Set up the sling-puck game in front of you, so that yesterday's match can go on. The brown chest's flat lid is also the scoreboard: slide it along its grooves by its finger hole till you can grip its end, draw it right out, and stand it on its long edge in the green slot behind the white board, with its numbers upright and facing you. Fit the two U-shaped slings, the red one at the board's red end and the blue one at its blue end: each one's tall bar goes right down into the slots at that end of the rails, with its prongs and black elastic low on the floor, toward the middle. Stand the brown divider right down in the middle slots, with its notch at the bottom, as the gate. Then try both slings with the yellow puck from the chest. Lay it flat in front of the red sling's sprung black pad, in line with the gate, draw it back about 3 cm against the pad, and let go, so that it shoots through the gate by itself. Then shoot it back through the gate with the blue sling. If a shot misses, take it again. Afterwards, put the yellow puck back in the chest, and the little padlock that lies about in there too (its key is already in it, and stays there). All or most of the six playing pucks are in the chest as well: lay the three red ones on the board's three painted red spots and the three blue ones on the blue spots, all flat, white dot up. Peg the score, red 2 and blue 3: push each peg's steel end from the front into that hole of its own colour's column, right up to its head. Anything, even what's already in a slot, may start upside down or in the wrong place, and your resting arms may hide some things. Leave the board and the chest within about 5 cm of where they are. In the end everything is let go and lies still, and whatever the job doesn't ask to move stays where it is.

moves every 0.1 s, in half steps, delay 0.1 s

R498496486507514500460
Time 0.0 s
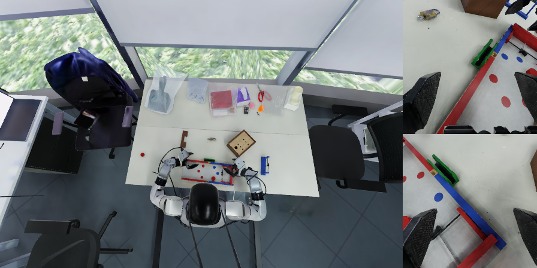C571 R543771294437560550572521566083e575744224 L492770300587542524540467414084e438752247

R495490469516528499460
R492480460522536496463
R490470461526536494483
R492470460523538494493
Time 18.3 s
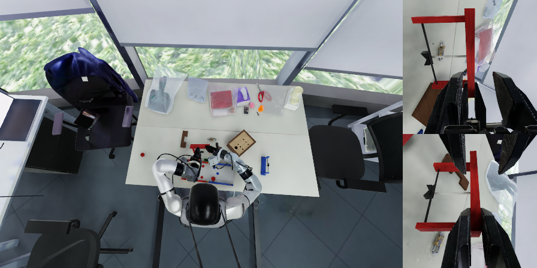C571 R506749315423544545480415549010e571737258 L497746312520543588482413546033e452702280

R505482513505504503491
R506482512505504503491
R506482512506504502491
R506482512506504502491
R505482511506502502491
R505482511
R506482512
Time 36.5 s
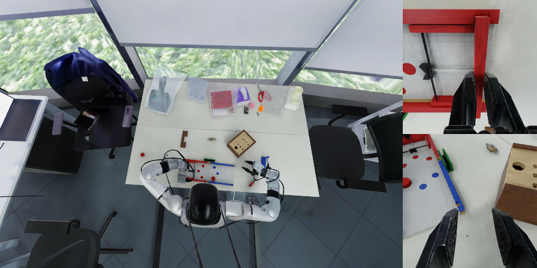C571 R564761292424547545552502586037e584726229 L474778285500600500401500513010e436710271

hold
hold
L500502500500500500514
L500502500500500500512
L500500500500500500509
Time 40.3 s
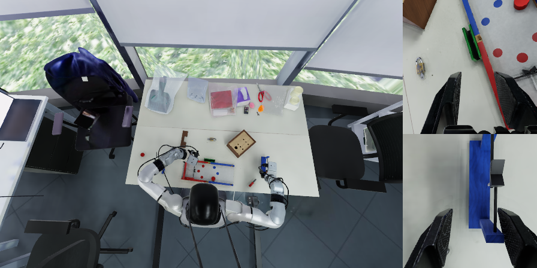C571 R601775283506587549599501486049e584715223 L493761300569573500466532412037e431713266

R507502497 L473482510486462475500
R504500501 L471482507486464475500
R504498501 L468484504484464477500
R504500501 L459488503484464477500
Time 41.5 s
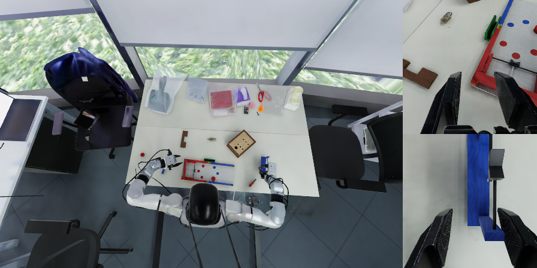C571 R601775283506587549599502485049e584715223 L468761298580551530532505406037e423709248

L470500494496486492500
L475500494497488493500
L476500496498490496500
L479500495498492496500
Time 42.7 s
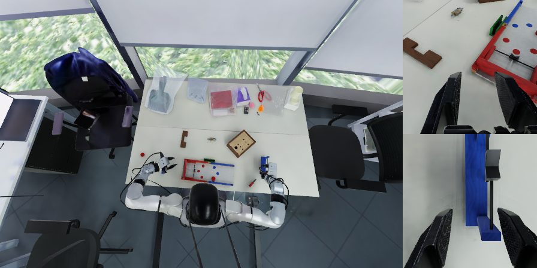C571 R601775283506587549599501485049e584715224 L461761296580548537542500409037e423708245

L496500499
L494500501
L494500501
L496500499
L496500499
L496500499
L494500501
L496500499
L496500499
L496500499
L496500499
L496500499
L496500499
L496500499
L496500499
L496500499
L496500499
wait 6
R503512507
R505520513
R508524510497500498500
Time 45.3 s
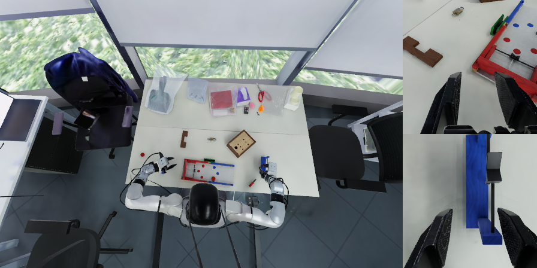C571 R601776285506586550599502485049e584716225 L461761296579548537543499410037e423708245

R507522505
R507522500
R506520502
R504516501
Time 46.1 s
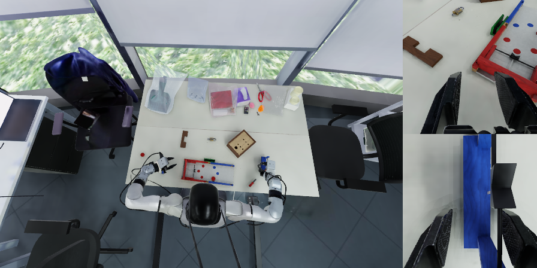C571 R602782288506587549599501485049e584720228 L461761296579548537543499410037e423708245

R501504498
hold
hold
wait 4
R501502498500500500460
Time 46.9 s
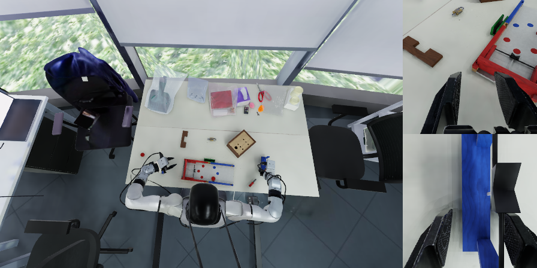C571 R603782288507587548599501485042e584720229 L461761296579548537543499410037e423708245

R501502498500500500460
R498502499500500500465
R501504496498502499472
R501504496498502499472
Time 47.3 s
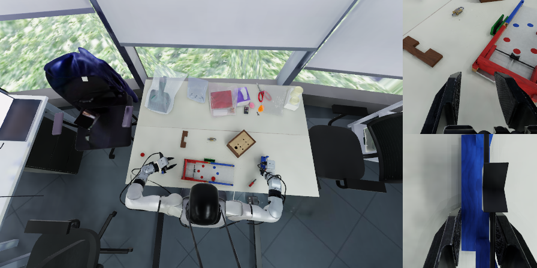C571 R603782288507587549599501486029e584720229 L461761296579548537543499410037e423708245

R501504496500502500472
R501504496
R501504496
R501504496
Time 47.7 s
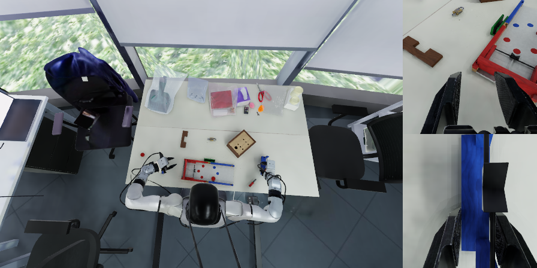C571 R603782288507587549599500485029e584720229 L461761296579548537543499410037e423708245

R501504496
R501504496
R501504496
R501504496
R498504496
R498504496
R501504496
R501504496
R501504496
R498504496
R499504494
R501504496
R501504496
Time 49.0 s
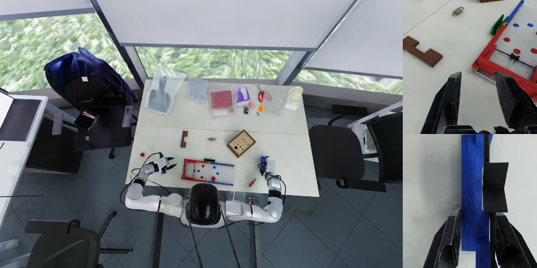C571 R603782288507587550599500485029e584720228 L461761296579548537543499410037e423708245

R501504496
R500504497
R498504496
R498504496
R498504496
R501504496
R501504496
R501504496
R501504496
R500488497 L529496508492498487495
R498470496 L557494516484498477495
R486450502503494500490 L580490522479496468500
R471434517511486498490 L585488525480496466500
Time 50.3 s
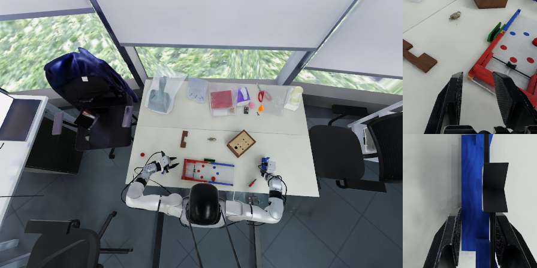C571 R603780285508588546599499485029e584718227 L468761297584542535543488411033e423710247

R473444528514486498490 L556490517486496478500
R458444536522480496490 L556490517486498478500
R443444536525472493490 L567488520484498474500
R452454530522476493490 L556490517489498478500
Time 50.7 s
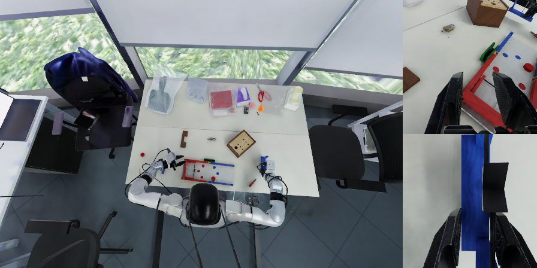C571 R597773286504585552600499495029e584714224 L479760300589532533542472414033e424714252

R453450535524474490490 L556488517487498476500
R447454531526472491490 L566486522484496474500
R455464522520476492490 L555488516488498479500
R450464526521474491490 L554486521488496479500
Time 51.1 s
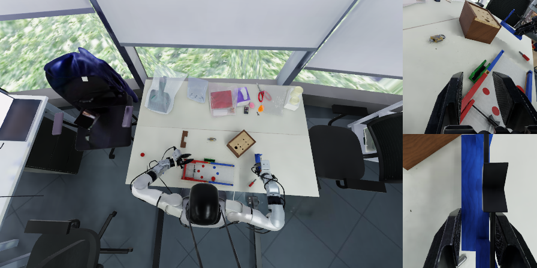C571 R588767290499579561599494509029e583715220 L489759303592523532539458418033e426719258

R443464526524470490490 L566484522487498474500
R455472519520478492490 L556486517491500479500
R452470520521474491490 L545488519496498488500
R443468521522470489490 L545490519499498494500e516530516
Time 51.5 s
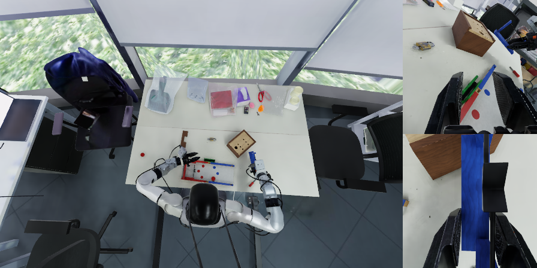C571 R581764293494573568597488522029e583716218 L497759305593515533536448423033e429724262

R430466524527464490490 L541490514e512528511
R424466525527462490490 L520486509
R421472522527462490490 L508486506507504500500
R421474522528462488490 L509488501506504499500
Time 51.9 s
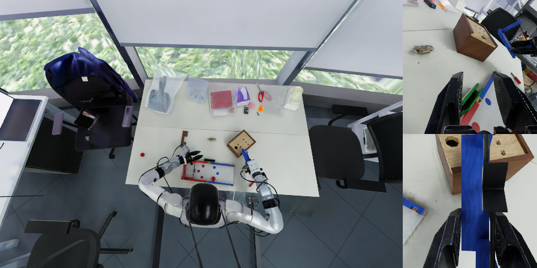C571 R569759297483564575590478539029e583717218 L501759307593514534536446424033e430726263

R421476522528462488490 L508490499
R422478521527462490490 L510490497
R421482518527462490490e504514522 L510490497504504498500
R421486515526462491490e503516527 L510490497
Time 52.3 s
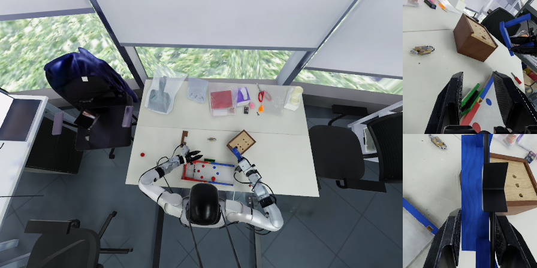C571 R557756301470553579577465552029e584718221 L501759307593514534536446424033e430726263

R420492512524462490490 L510490497
R419498511522462489490 L510490500504504498500
R419500511522462489490 L510490500504504498500
R421506508522462489490 L508492499e499512494
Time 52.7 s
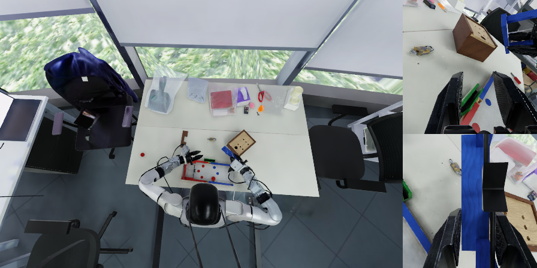C571 R543753305456543579562451561029e584721228 L501759307593514533535446424033e430727263

R425510509520462489490 L506492499e497512493
R425514506520462489490 L506490502
R424514508521462488490 L505488503
R422516506522462486490 L506492502
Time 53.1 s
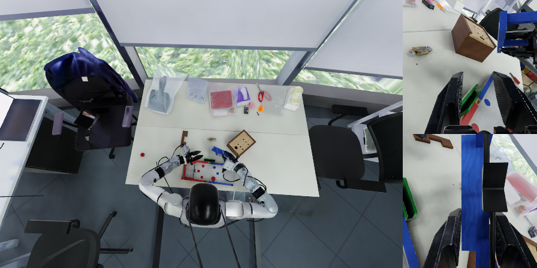C571 R531754308442536573545439565029e583728235 L502758307593513533535446423033e430728262

R429516507521464488490 L504494501
R438516505518468488490 L506494499
R449514503516474492490 L506494499
R464506499512482494490 L506494499
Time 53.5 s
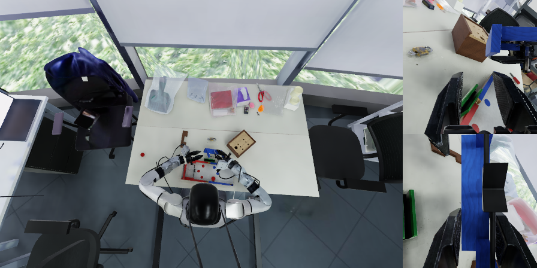C571 R520757310432532566530430565029e580735241 L502758307593513533535446423033e430728262

R470502498510484497490 L506494499
R470498501510486497490 L506494499
R469498503510486500490 L504494501
R474498502508486499490 L504494501
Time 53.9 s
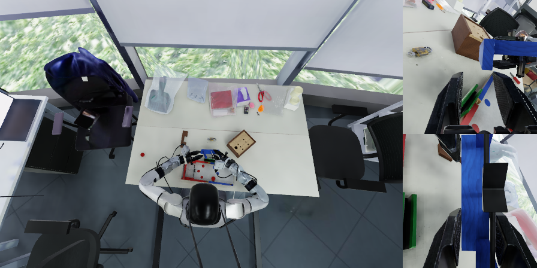C571 R517759311429531563524427564029e578738244 L502758307594513533535446423033e430729262

R476496500508486499490 L504496501e499510494
R476494500508488499490 L504496501e499512494
R473494500510488500490 L504496501
R477494498507490500490 L502492504
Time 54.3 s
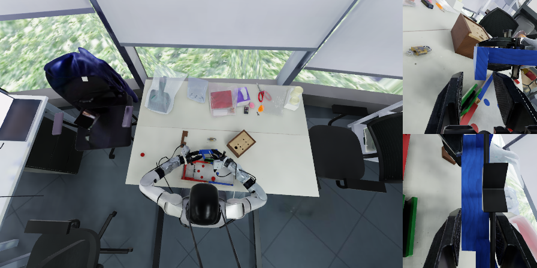C571 R514760311426531560519425563029e576739245 L502758307594513533534446423033e430730261

R482492497506492499490 L502496501
R487488498504494501490 L503496500
R488486499503496502490 L503496500
R488486499503496502490
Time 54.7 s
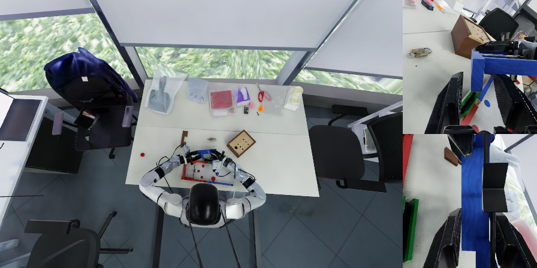C571 R513761311425531559518424562029e576740246 L502758307594513533534446423033e430730261

R490486498503496502490
R490486498505496503490
R490484498505496503490
R490486498505496503490
R490486498503496502490
R490486498503496502490
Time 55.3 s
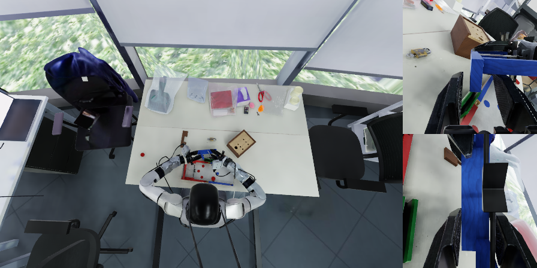C571 R513761311425531559517424562029e576740246 L502758307594513532534447423033e430730261

R490486498503496502490
R490486498503496502490
R490486498503496502490
R491488499
R493492500
R496494499
R497496500
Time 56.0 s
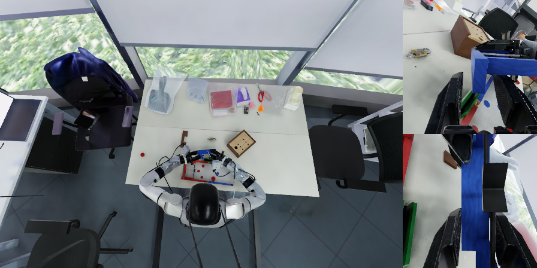C571 R512760311424530558517423562029e576739247 L502757307594513532534447423033e430730261

hold
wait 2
L513506502
L525510506
L529512508
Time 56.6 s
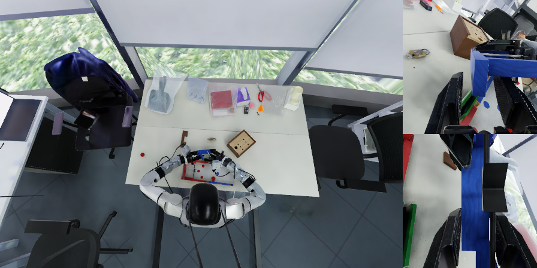C571 R512759311424530558517423561029e576740247 L505758307594512532533447422033e431730262

L514512505
L509510504
L511508505
L515508506
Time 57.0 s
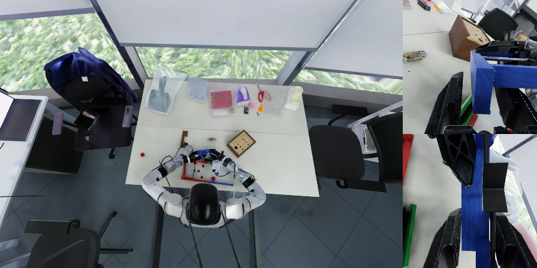C571 R512759311424530558517423562029e576740247 L508758308594512532533447422033e433732264

L509508504
L509508504
L512506504
L513506502
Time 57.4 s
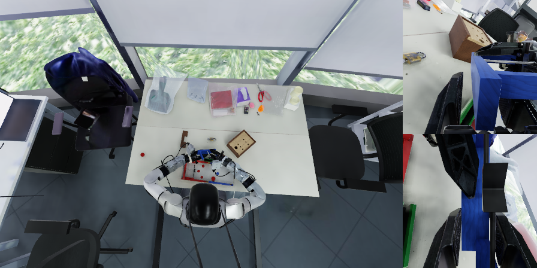C571 R512759311424530558517423561029e576740247 L510759309594512532534447422033e434733265

L506506502
L502506501
hold
hold
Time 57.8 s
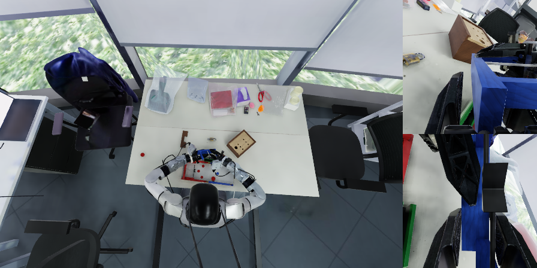C571 R512759311424530558517423561029e576740247 L511759310594512533534447422033e435734266

hold
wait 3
L500500500502502501474
L500500500502502501474
L501500498500502500485e501508496
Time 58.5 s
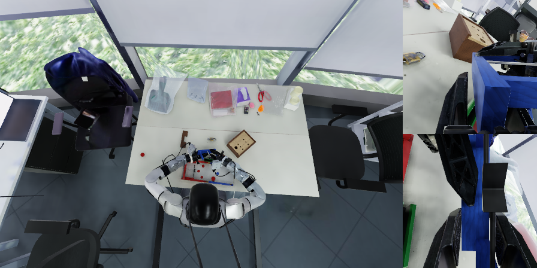C571 R512760311424530558517423562029e576740247 L511760310594513532534448422014e435734266

L498500499498500499493e499508494
L498498499501500498493
L498498499500500500494
hold
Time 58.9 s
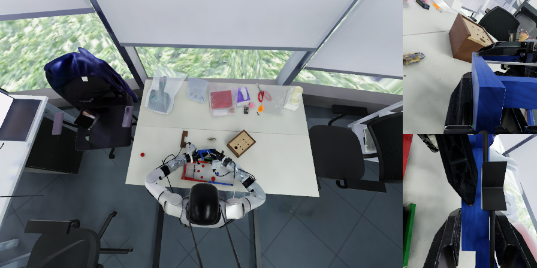C571 R512760311424530558517423562029e576740247 L511760310594513532534448422014e435735265

hold
hold
hold
hold
hold
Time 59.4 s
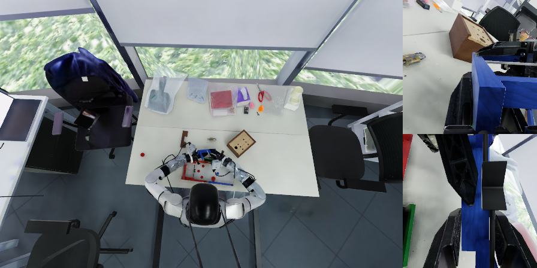C571 R512759311424529558517423561029e576740247 L511760310594513532534448422014e435735265

L500500500500500497514
L500500500500500497508
L499502502500498500505
hold
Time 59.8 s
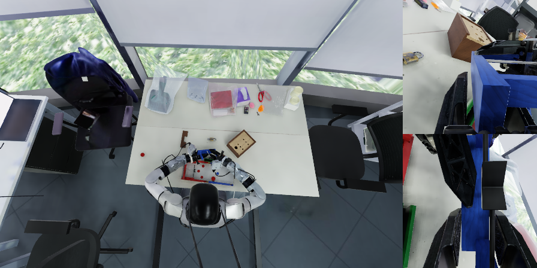C571 R512759311424529558517423561029e576740247 L511760309594513531533447422023e435735265

hold
hold
L495498504503500502500
L490498503507502505500
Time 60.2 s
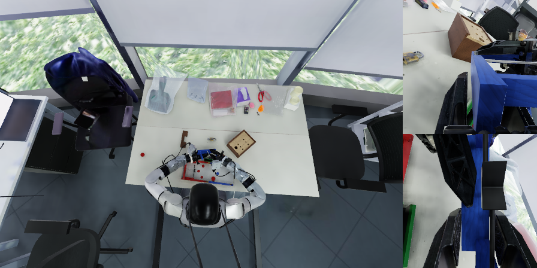C571 R512759311424529558517423561029e576740247 L511760309594513532534447422023e435735265

L487496501509504504500
L487496501509504504500
L490496503508502503500
L495498504
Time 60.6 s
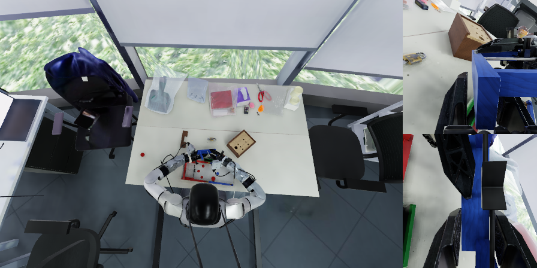C571 R512759311424529558517423561029e576740247 L509759309594514530533451419023e434734265

L499498504
L499498504
L499498504502500501484
L500496503502500501484
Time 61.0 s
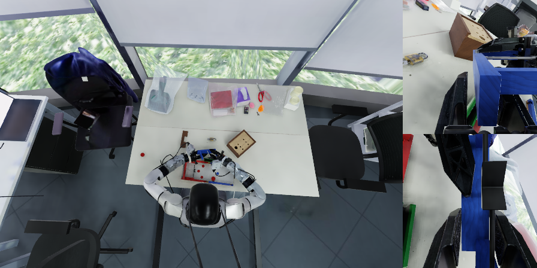C571 R512759311424529558517423561029e576740247 L508760309594514531533452419015e434734264

L500498503502500501492
hold
hold
hold
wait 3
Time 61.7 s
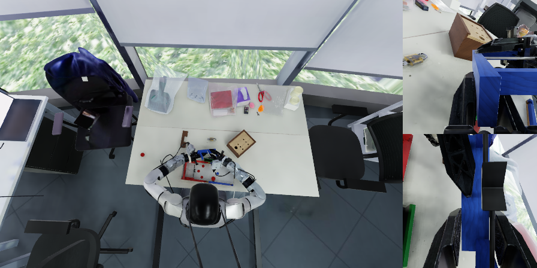C571 R512759311424529558517423561029e576740247 L508759309594514530533452419010e434733265

hold
R498500499500500500514 L499500502500500500490
R498500499500500500514 L500500500500500500490
R500500497500500500512 L500500500500500500491
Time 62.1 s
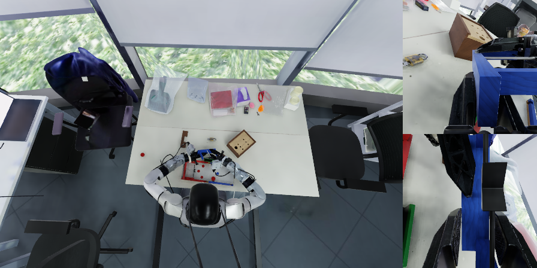C571 R512759311424530558517423561041e576740247 L508759310594514531534453419010e434733265

hold
hold
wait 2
R514494490
R528490481
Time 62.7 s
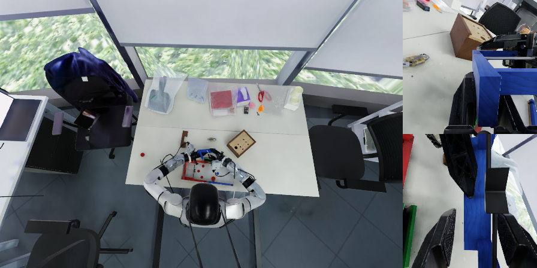C571 R512760310424530558517423561041e577739245 L508759310594514531534453419010e434733265

R534484475
R526478477
R521480481
R512484489
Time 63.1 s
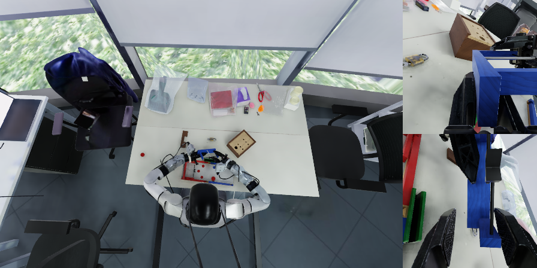C571 R518758306425531558516423561041e580735241 L508759309594514530533453419010e434733265

R510486492
R510490492
R513492492
R511490491
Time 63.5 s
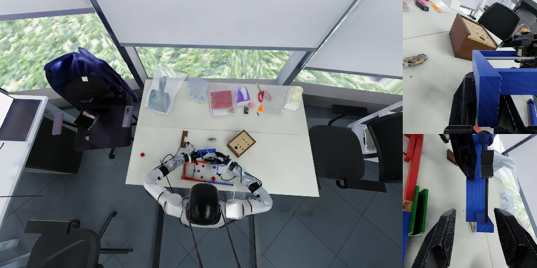C571 R520757305425530558516422561041e581733239 L508759309594514530533453419010e434733265

R511490491
R511492491
R508492496
R504494498
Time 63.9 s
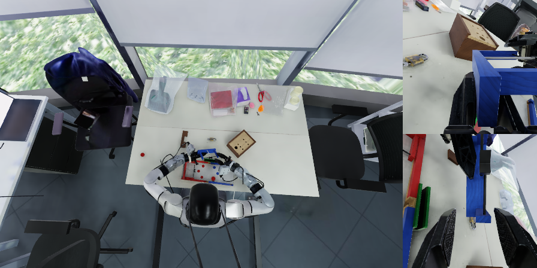C571 R522756303424530558516422561041e582731238 L508759309594514530533453419010e434733265

R502496501
hold
hold
R503472502514500498491 L475498494494508488491
R503446502529502496491 L448496488486516478491
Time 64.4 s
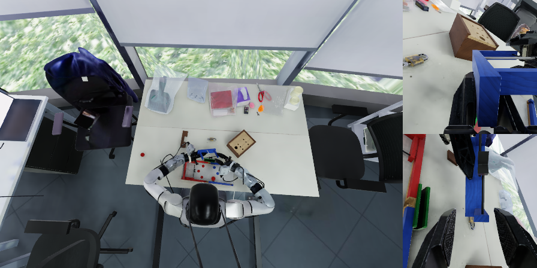C571 R523753303425527560517420558036e582729237 L507759308596511526528450418010e433733264

R503434502542502493494 L438476491483518469491
R500436503546502491500 L447456495485520465491
R501446506547502489500 L462438495485520462491
R501452506547502489500 L468432497483518461491
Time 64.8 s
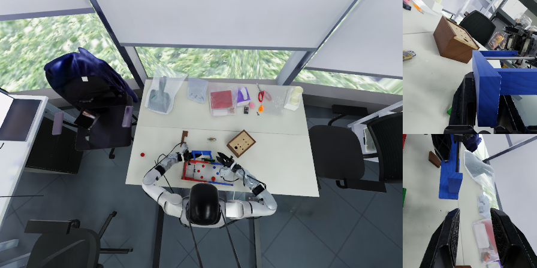C571 R523744304426516565513408538033e583727236 L499754306599496515509439421010e432733263

R504462505547502489500 L481424499481512457491e501508496
R505468503546502491500 L488424499478506458491e500516490
R503476502546502491500 L502432501477496459491
R503482502545502488500 L510434502476490461491
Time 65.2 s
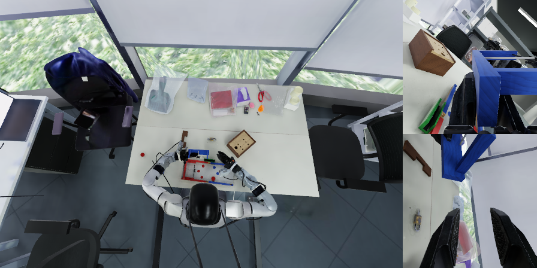C571 R523737304427501568509401511033e583728235 L497743305596475512491430429010e432735261

R505492503545504488500 L523452502473482466491
R507500505545504488500 L529464503472476470491
R505510503544504489500 L533476506474470474491
R503518502544502487500 L531480507478466479491
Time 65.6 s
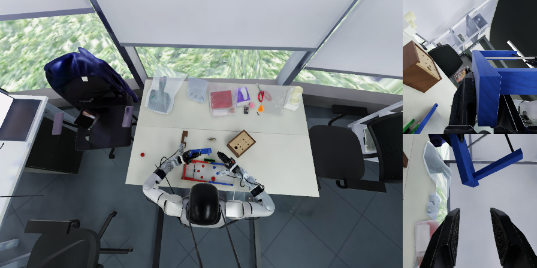C571 R523735304427486567503401484033e581733235 L502739304588462530486420441010e433741256

R500524503541502487500 L531490507482466485491
R500528503535502488500 L527498507484470489491e535556461
R502528501529502491500 L524504504486476492491e539552462
R502520501517502493500 L516502499494486498491
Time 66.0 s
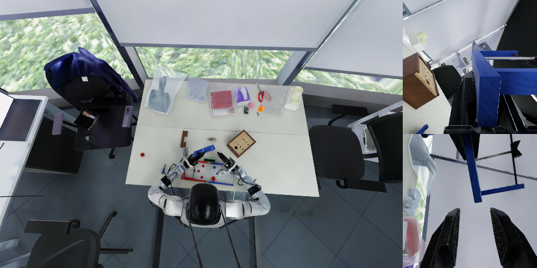C571 R523738305427475564498407462033e579738235 L507739306576460551489414450010e437750250

R498512503511500495500 L514502498496490502491
R491506506507500497500 L515506496494490501491
R489506509 L518508495492488497491e533530474
R488506511504500498500 L520510492492490497491e537530472
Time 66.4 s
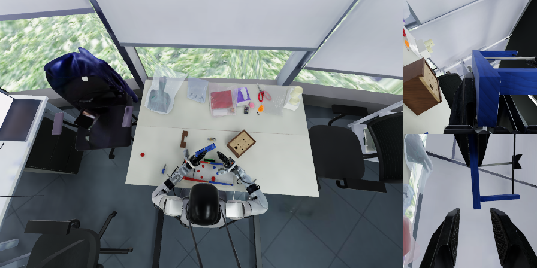C571 R522739306427473562497410457033e577740237 L508739307571462559493412452010e442755246

R488506511 L519508494492490497491
R490506508502500497500 L516504494496494499491
R495506504 L513502492
R499506502 L511502491
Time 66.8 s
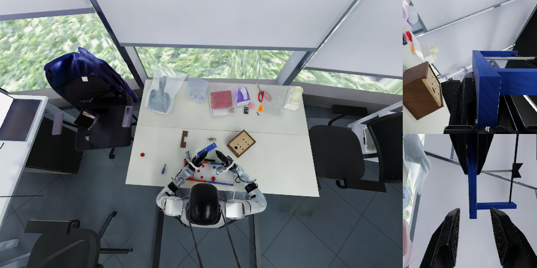C571 R521740307426473562496411456033e577742238 L509740308567463564495411454010e446758243

R499504502 L511500488
L511500488
L511500488
L510500490
L510500490
L510500490
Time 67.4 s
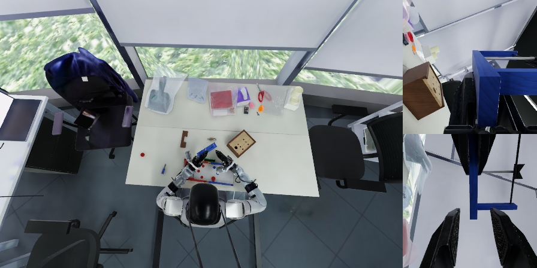C571 R520740307426473562495410456033e576742238 L510740307567463565495411455010e446758243

L510500490
L510500490
L510500490
L507500493
